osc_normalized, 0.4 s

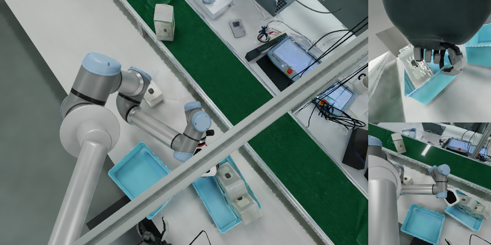R -26 -11 205, 31 95 3, -95 30 7, 96, tips 39 54 200, 47 167 207, 32 113 125, 3 132 142, -23 143 118. L 324 90 90, -1 0 -100, 1 -100 0, 2, tips -17 110 182, -19 125 188, -19 114 125, -3 124 104, 16 127 84. Camera 152 3 1516, 14 23 -96, 86 -51 0

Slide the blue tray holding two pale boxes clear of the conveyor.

[0.000, 0.000, 0.000, 0.000, 0.000, 0.000, -1.00, 0.000, 0.000, 0.000, 0.000, 0.000, 0.000, 0.000, 0.000, 0.000, 0.000, 0.000, 0.000, 0.000, 0.000, 0.000, 0.007, 0.150, -0.004, -0.009, -0.007, 0.015, 1.00, 0.000, 0.000, 0.000, 0.000, 0.000, 0.000, 0.000, 0.000, 0.000, 0.000, 0.000, 0.000, 0.000, 0.000, 0.000]
